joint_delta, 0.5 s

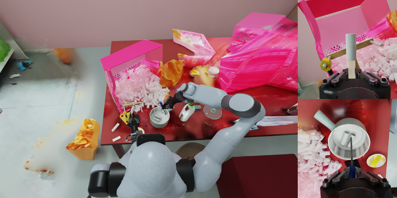R joints 73 53 -125 99 -96 10 35, 498 -123 229, 12 49 -86, -98 18 -3, 15. L joints 70 -75 8 -115 4 27 -48, 497 110 180, 98 15 -10, 11 -94 -33, 16. Camera -115 19 1256, 56 -4 -83, -6 -100 0

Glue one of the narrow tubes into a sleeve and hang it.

R500500500500500500500485 L529512464489381361508484
